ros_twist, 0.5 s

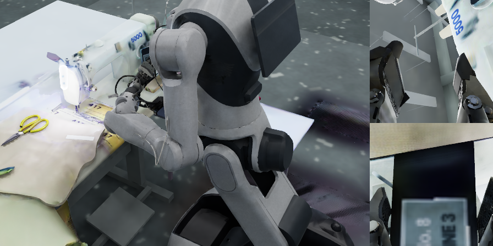R 421 -206 320, 39 30 -87, -12 96 27, 85. L 314 -7 438, 29 -95 9, 62 12 -77, 42. Camera -577 1152 1353, 41 -67 -62, -85 -52 0

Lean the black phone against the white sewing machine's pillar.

right_twist: {linear: {x: -0.012, y: 0.003, z: -0.002}, angular: {x: 0.01, y: 0.03, z: 0.02}}
right_gripper: {position: 0.060}
left_twist: {linear: {x: 0.000, y: 0.000, z: 0.000}, angular: {x: 0.00, y: 0.00, z: 0.00}}
left_gripper: {position: 0.044}
